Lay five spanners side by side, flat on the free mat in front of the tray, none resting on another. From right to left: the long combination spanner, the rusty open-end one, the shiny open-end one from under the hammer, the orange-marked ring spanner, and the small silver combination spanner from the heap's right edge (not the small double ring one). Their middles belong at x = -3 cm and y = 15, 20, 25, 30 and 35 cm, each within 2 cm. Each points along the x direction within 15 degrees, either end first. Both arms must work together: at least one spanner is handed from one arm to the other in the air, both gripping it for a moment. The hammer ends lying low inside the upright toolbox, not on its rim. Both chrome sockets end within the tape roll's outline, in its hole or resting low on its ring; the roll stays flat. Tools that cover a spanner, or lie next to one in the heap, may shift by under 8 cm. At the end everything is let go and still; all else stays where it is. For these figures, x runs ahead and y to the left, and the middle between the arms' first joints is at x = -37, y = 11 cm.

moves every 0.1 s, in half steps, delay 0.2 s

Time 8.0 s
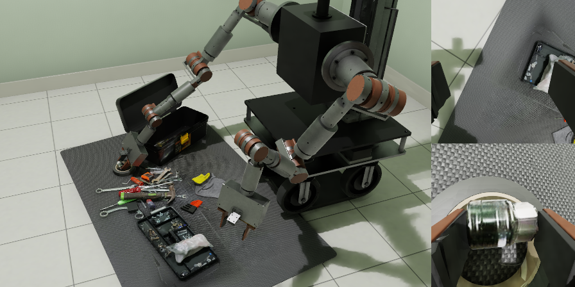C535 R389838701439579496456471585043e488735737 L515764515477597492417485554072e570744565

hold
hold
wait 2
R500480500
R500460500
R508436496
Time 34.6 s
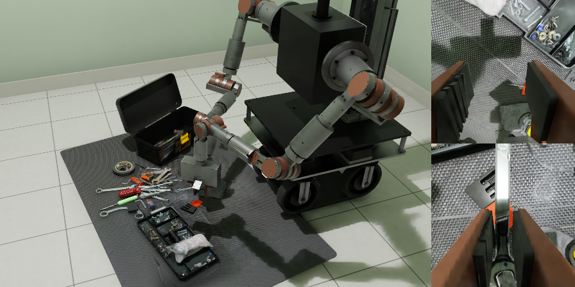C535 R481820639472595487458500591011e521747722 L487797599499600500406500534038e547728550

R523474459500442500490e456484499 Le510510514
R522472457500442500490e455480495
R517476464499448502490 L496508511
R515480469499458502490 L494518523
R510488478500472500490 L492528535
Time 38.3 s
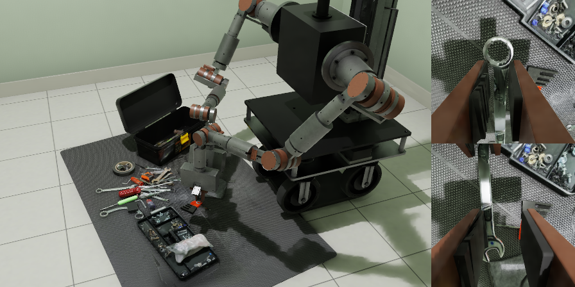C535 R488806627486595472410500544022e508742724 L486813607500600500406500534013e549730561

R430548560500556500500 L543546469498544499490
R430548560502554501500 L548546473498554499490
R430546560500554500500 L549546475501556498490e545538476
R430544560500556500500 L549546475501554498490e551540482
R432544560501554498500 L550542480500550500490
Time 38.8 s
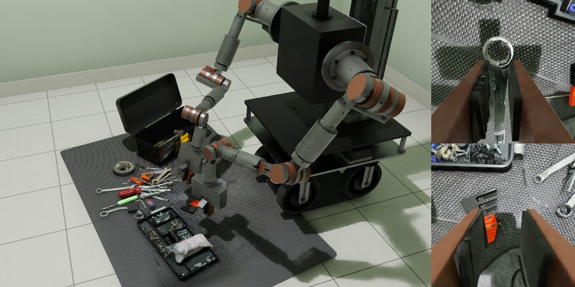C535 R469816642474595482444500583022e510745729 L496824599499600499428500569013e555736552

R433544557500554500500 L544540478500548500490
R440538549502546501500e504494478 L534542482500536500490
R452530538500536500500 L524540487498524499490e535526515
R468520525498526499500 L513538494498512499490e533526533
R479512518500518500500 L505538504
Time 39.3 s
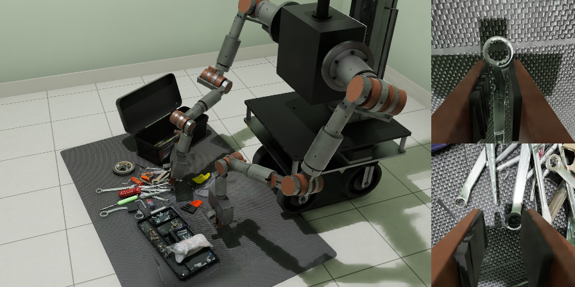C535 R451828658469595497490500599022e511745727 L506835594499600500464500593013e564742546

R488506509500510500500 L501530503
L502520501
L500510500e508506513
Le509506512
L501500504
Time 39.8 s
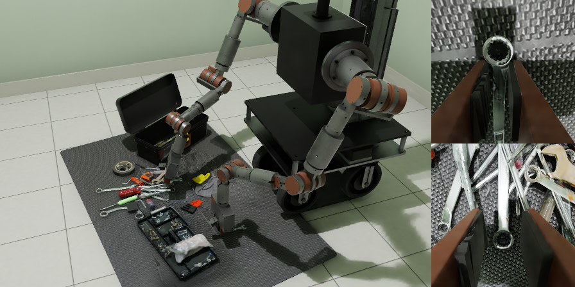C535 R447831661468595500501500600022e510744725 L508843593499600499466501594012e568745551

hold
hold
hold
R498512499 L500500500500500500519
R498526499 L500500500500500500519
R498536499 L500482500500500500507
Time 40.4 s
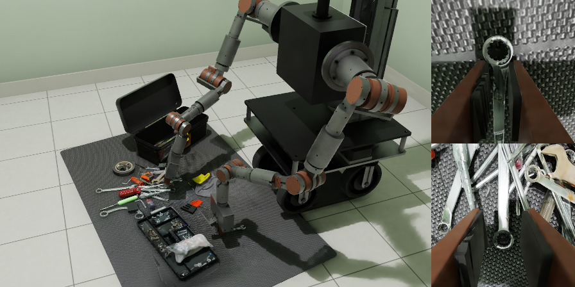C535 R447831661469595500501500600022e510744725 L507843594499600499466500594017e569746552

R498542499 L500466500
R500536500 L499450502
R500526500 L500436500
R500518500 L498450499e508504494
R500514500 L498466499e509506503
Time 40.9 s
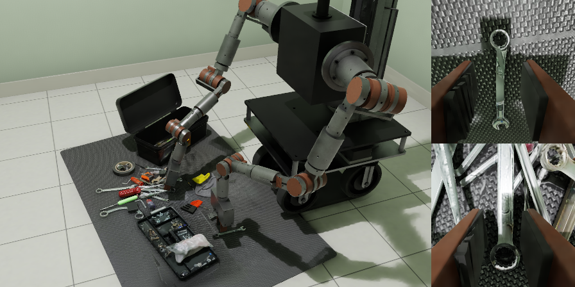C535 R446841661469595500501500600022e509742721 L508834594499600499466501594031e570746550

R501508498 L499484502
hold
hold
hold
hold
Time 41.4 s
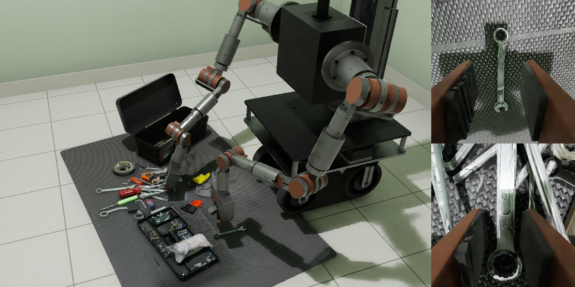C535 R446843661469595500501500600022e508740719 L508828593499600499466500594031e571747549

R500500500500500500477 L500500500500500500506
R499500502500500500477 L500500500500500500506
R500500500500500500487
R500500500500500500487
R500500500500500500487
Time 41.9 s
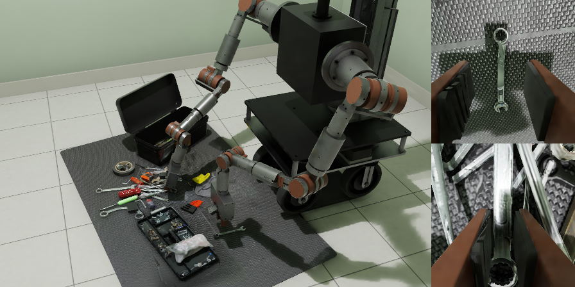C535 R446843661469595500501500600013e508741720 L508828593499600499466500594036e571747549

hold
R515498499
R532498501
R540500502501500498490
R542500500
R543496498499500496490
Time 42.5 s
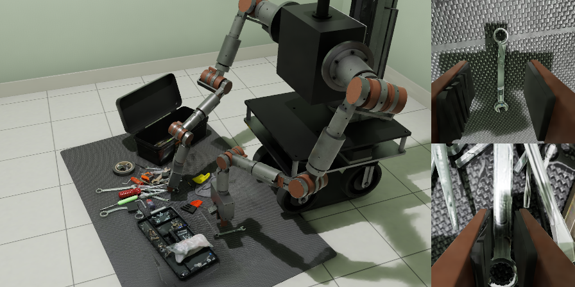C535 R450843661469595500502500600013e511743721 L508828593499600499466500594036e571747549

R546496497
R546492495500500494490
R551490493501500492490
R550486490499500491490
R550486490499498491490
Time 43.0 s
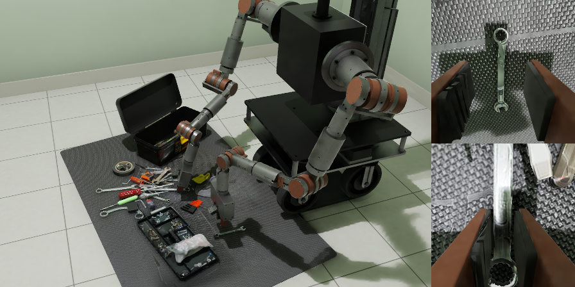C535 R462841660473596501501500600013e517747725 L508828593499600499466500594036e571747549

R548482490500496489490
R552478487500496489490
R550474484499494491490
R551472482499492491490
R535456472500488500490
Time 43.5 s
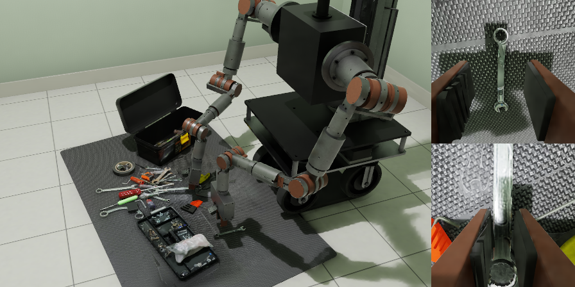C535 R476836657482598500499500600013e522749726 L508828594499600499466500594036e571747549

R519440460499482510490e498496495
R514438450497466514490e485494499 L493490502500492500500
R513440445497452514490 L488480504500484500500
R513458447495446509490 L476464506500472500500
R512474453496442505490 L469452508500464500500
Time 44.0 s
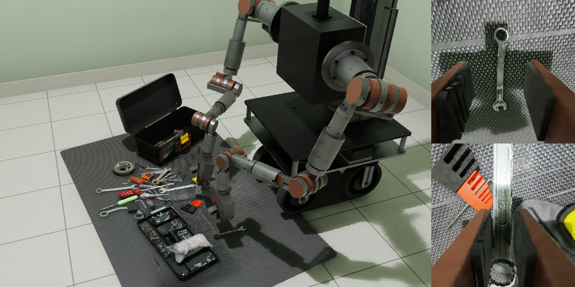C535 R485822647479598495476500597013e522748725 L507827594500600499462501593036e570746550

R512478460496442505490 L460440511502456501500
R513478458496444505490 L453432513502448501500
R515480459498444506490 L452430515502446501500
R513478458496444505490 L452430515502446501500e452466515
R508480465497452503490 L450436520499448502500e447458513
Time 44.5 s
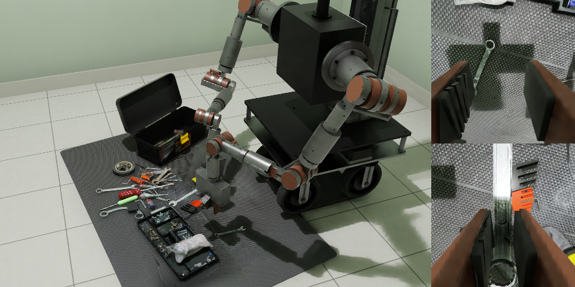C535 R489815634481596479428501569013e515746726 L497812596500600500427500569036e564742557

R508486471499460504490 L450438522497450501500
R506490479499472502490 L464484540500472500500
R503492486499482502490 L476526555502492501500
R501494492499492502490 L495540538e478478509
L501540522e480484491
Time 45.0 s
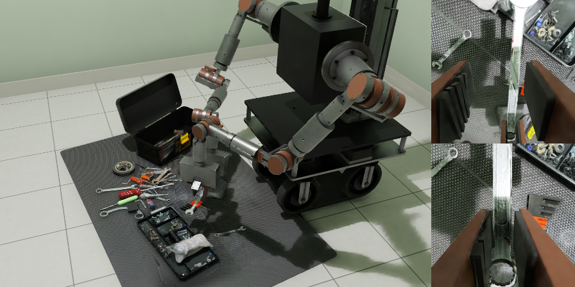C535 R492811626488595471407500537013e509743724 L486802603500600499406500535036e554734565

L499536502
L500526500
L501514498
Le494496492
Le494496492
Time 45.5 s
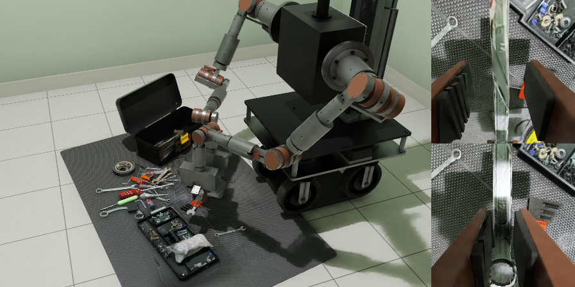C535 R492810626488595471406499535013e508742724 L486811608500600500406500534036e551731566

hold
hold
hold
L500500500500500500464
L500500500500502500464
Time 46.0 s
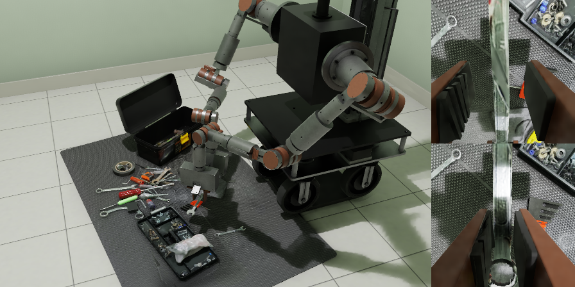C535 R492810626488595471406499535013e508742724 L486811608500600500406500535036e550730566

L500500500500500500486
L500500500500500500488
L500500500500500500488
L500500500500500500488
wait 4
R499502502500500500514
R500500500500500500512
hold
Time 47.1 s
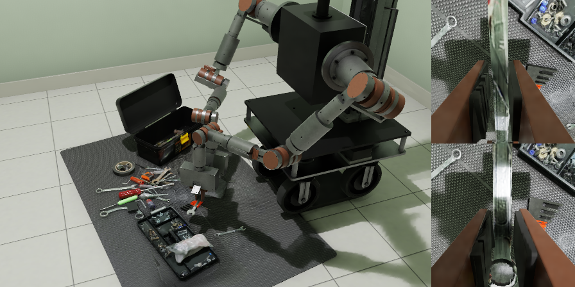C535 R492810626488595471406499535017e508742724 L486811608500600500406500535013e550730566

hold
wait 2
R502484507
R502468513
R481478536503502499500 L506512489
R460494558506504496500 L510526478
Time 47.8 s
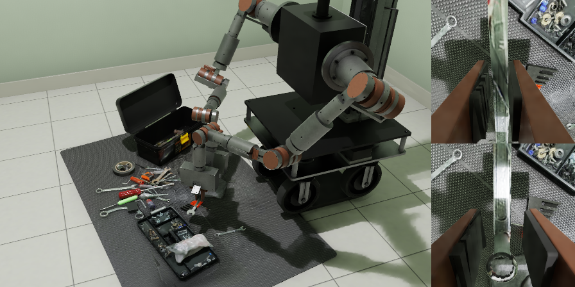C535 R492808627488595471406499535025e507742725 L486811608500600500406500535013e551731565

R441516575508504494500 L523538489501518503490e512516466
R429532585512506496500 L533544503505534504490e521522465
R426536588512506496500 L541546517504546506490
R427536586510506495500 L545544533506554506490
R425536590512508496500 L547544536506554506490
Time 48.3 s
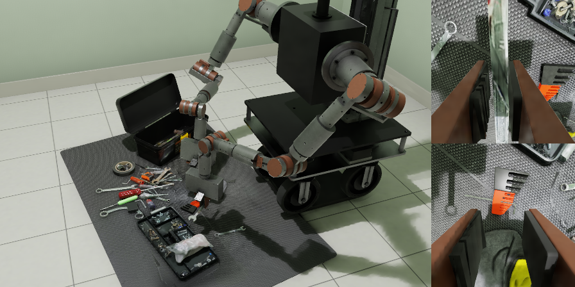C535 R479810644491597478408500538025e500742736 L491819607497600502414497551013e554735560

R428536589512506496500 L545544535506554506490
R428536587512506496500e484496533 L545542533506552506490e542532509
R427536586512506496500e486494527 L542538530506548506490e546532514
R429534585510506495500 L535540527506534502490
R431534586510508495500 L521540518504524501490
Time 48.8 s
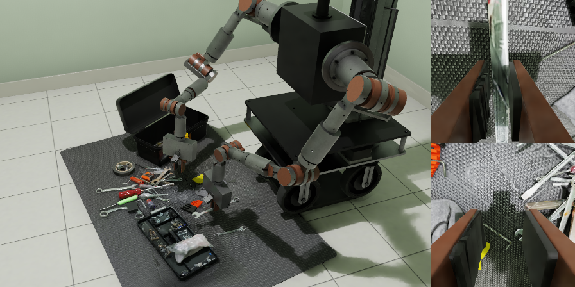C535 R459820668495599490410500543025e493740746 L502831616494599511453488587013e563742558

R440528572510506495500 L510538508502512501490
R451524561508504496500 L504538501e519510530
R464516540505504498500 L502530501e518510532
R477510528 L503520503
R487504512 L502510501
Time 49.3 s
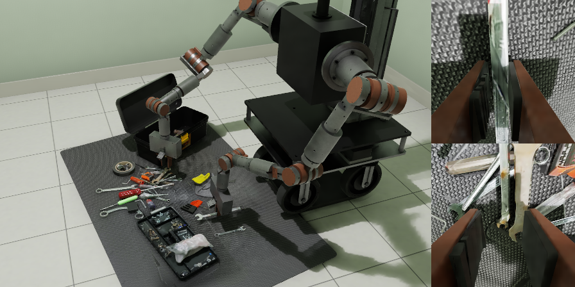C535 R444828688499600499412500548025e488737750 L506841619494599514467485593013e567744562

R497500503
hold
hold
R498514499 L500500500500500500518
R497526497 L500500500500500500518
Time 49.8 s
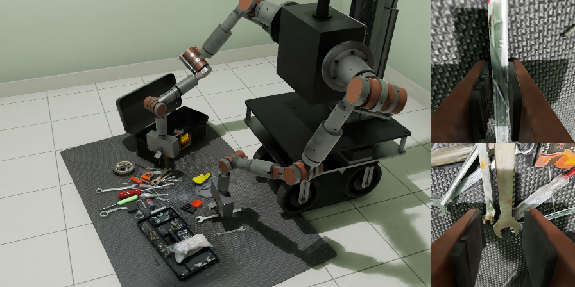C535 R442829690500600500412500548025e487736750 L506843620495599514466485593013e568745564

R499534497 L500484500500500500507
R499540497 L500466500
R501534498 L497448501
R501526498 L500438500
R501520498 L500450500e511506493
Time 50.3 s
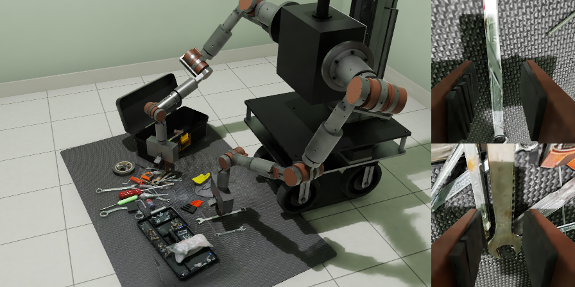C535 R441837690500600499413500548025e488736746 L506838620495599515467484593030e568745562

R501514498 L498466499e509506499
R501506498 L500484500
hold
hold
hold
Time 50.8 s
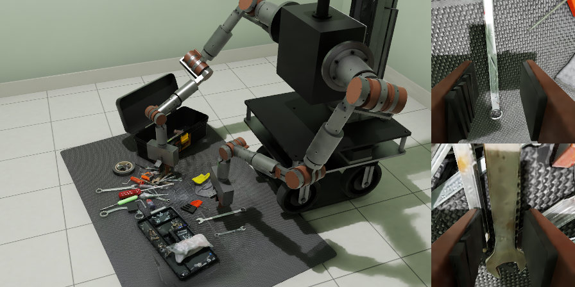C535 R441841690500600500413500549025e489736742 L506828620494599515467484593030e569746560

R500500500500500500475 L500500500500500500524
R500500500500500500475 L500500500500500500524
R500500500500500500482 L500500500500500500505
R500500500500500500482
R500500500500500500482
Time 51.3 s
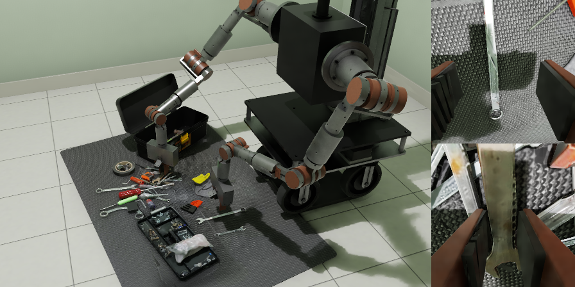C535 R441841690500600500413500548018e489736742 L506828620494599515467484593054e569746560

hold
R500498500500506500490
R497494501500514500490
R499474502500510500490
R500456500
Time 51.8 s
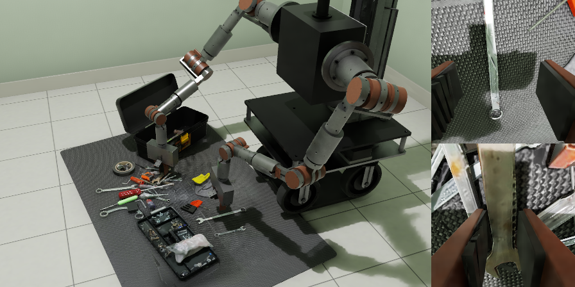C535 R441841690500600499414500552018e488736743 L506828620494599515467484593054e569746560

R506438496500494500490
R512420491499488502490
R536438453494488504490
R559462419492490506490
R573476403490490505490 L494490494498492499500
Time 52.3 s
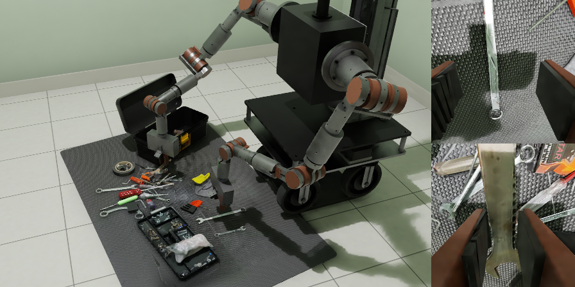C535 R443825687499600498413500549018e488736749 L506828620494599515467484593054e569746560

R576482400490492505490 L488480485496484499500
R578486401490494505490 L478466477497474497500
R577484398488492504490 L470454470496464494500
R577484398488492504490e547516445 L462444463495456496500
R577484398488494504490e551514440 L458434457493448495500
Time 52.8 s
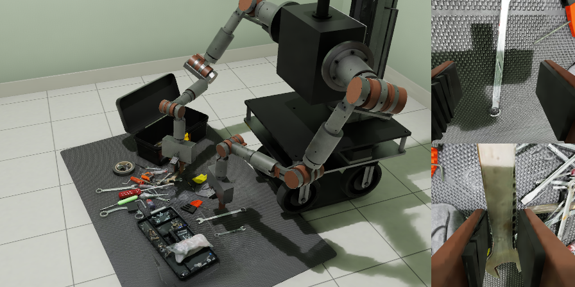C535 R462819661494599489410500543018e495740741 L503823615495599511451488587054e568745560

R579484399489494502490 L457432455494446494500e455470488
R576482400490494505490 L454430456494448494500e448462484
R568484412490494505490 L452434455491450495500
R559486424490494503490 L453438464493448495500
R542490447495496502490 L468484507497470497500
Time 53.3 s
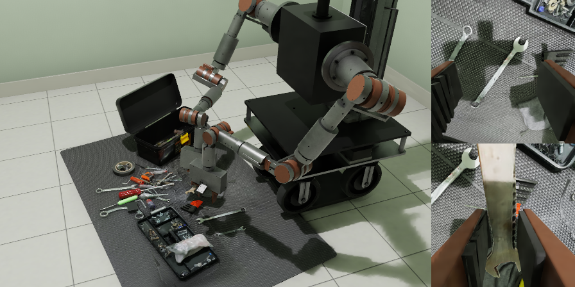C535 R483815634491597478407500537018e507742726 L492805603498600502415497553054e559738560

R529494466 L477528547500492500500e464464523
R512496483 L492542540e472472507
R502498494 L496540516
L502534505
L501526503
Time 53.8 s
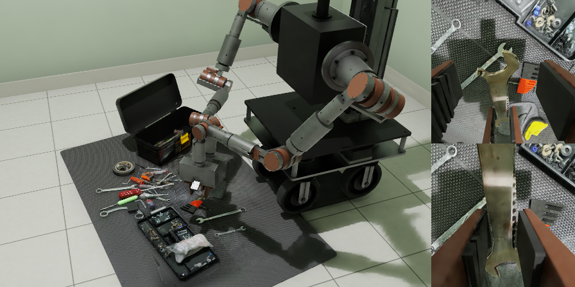C535 R491813624490596475406499535018e512741718 L485806607499600500406499535054e551731564

L500514500e489492494
Le491492490
hold
hold
L500500500500500500460
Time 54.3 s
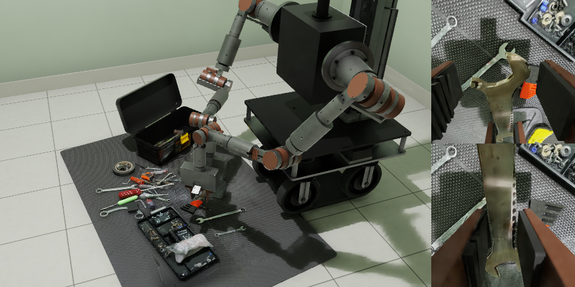C535 R491813624490596475406499535018e512741718 L486811608500600500406500535054e550730565

L500500500500500500460
L500500500500500500462
L500500500500500500462
L500500500500500500462
hold
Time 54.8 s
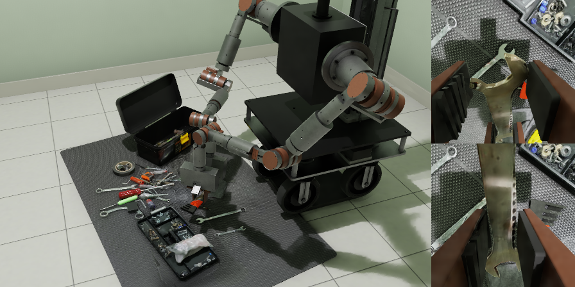C535 R491813624490596475406499535018e512741718 L486811608500600499406500535039e550730565

hold
hold
hold
R500500500498500499514
R500500500498500499508
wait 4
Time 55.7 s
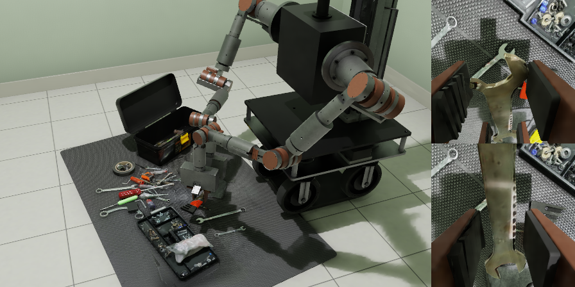C535 R491813623490596474406500535026e511741719 L486811608500600499406500535039e550730565

hold
R501482509
R501464515
R476482542502500501500 L504512489
R452502570504502499500 L508526477
R434524589507504498500 L519538477500516500490
R426536594507504498500 L526544482500534500490e509512474
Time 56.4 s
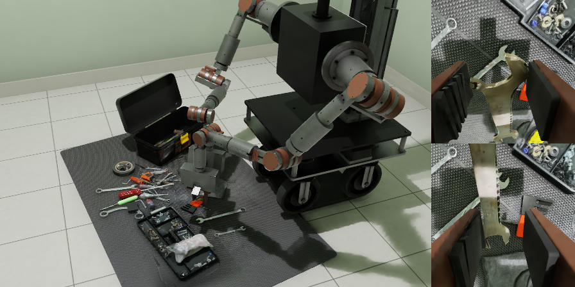C535 R488809630490596474406500535026e508742725 L486813606499600500406500535039e550731563

R424542600507504498500 L529546489498546499490e509512480
R426542599507502498500 L531544496498554499490
R426540601508504496500 L531544503501554498490
R424540600508504496500 L532546501500554500490
R424540598507504498500 L530542500500552500490e526524505
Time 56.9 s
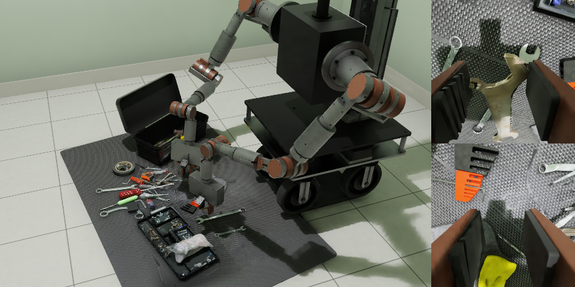C535 R468818655492598481407500537026e500743742 L493824604499600500428499569039e554735559

R426540599507504498500e484496543 L530540498498548499490e530524511
R435534587505502498500 L524540504500534500490
R444530573505504498500 L516540502500524500490
R460522552 L509538499500512500490
R475512534 L502538501e509504533
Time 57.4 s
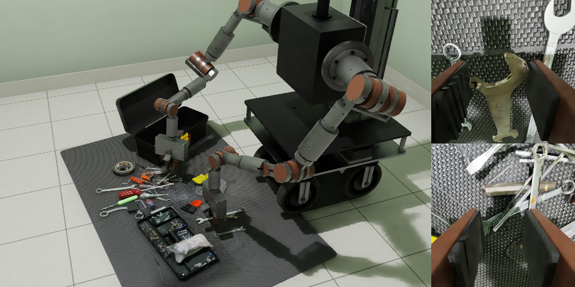C535 R449828680494599487408500540026e495742754 L500836604499600500463500593039e559739559

R488506515e497498501 L502520501e503500522
R499502504 L503512503
Re499500496 L498508499e490492505
L501510498
L500508500
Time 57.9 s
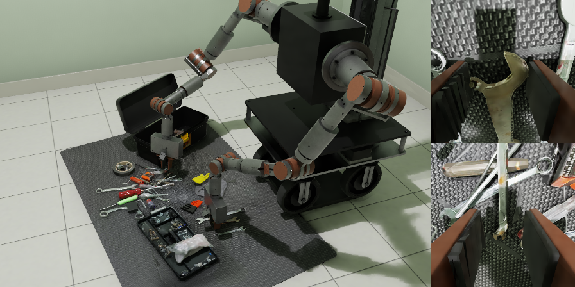C535 R444831686494599488409500541026e493741756 L501842605499600500466500594039e559739562

hold
hold
hold
R500514500 L500500500500500500514
R502526501 L500500500498500499510
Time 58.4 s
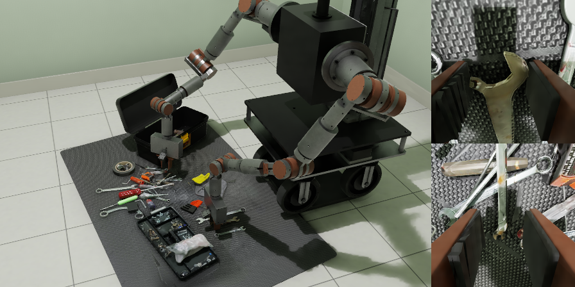C535 R444831687494599488409500541026e493741756 L501844604499600500466500594039e559739563

R503536499 L500482500500500500505
R503544499 L499466502
R504534499 L499452497e515512488
R503526499 L500438500e517512489
R500520500 L501450503
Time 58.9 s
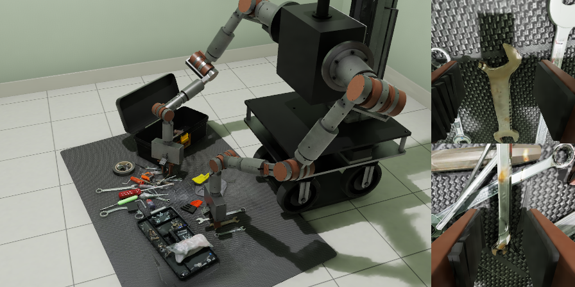C535 R445840687494599488409500541026e495742753 L500838604499600500467500594050e559739560

R500516500 L500466500
R500508500 L498484499
hold
hold
hold
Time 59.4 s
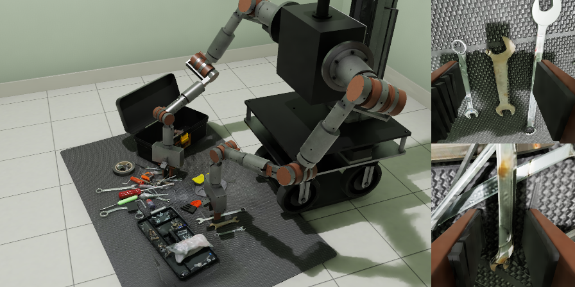C535 R445844687494599488409500541026e495742751 L501829605499600500467499594049e561741558

R500500500503500499474 L500500500499500497487
R501500498503500499474 L500500500499500497487
R499498497500500500488
R500500500500500500488
R500502500500500500488
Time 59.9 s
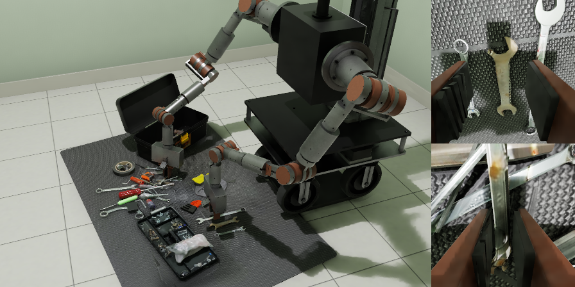C535 R445843686494599489409500541012e495742750 L501829604500600499467500594038e561740558

hold
R500482500
R500464500
R500442500
R501424498
R525432465 Le511508506
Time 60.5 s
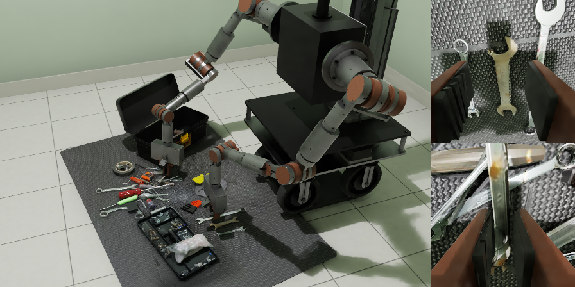C535 R445838686495599489409500541012e495742752 L501829604500600499466501594037e561740558

R550446431497498503490 Le511508506
R567464409493496502490 L497490501502490501500
R572478405496496501490 L491480495499484502500
R575482404496496501490 L486466493500474500500
R576480402495496502490 L480454491500464500500
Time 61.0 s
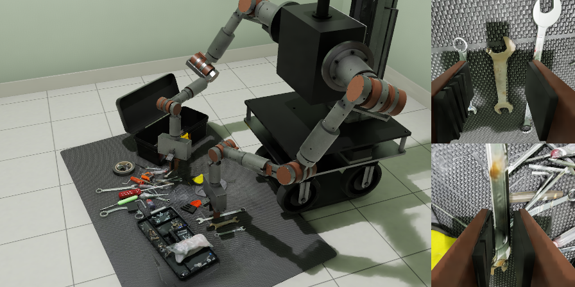C535 R456823672494599487408499540012e497743750 L500827604500600500462500593037e561741559

R576482402495496502490e544508431 L472442488499454502500
R576482402496496501490e545504427 L470434489500448500500
R576480402496498501490 L468430489502448501500e473478492
R575482404496496501490 L467430486502446501500e471476485
R566484415496496501490 L464436487497448501500
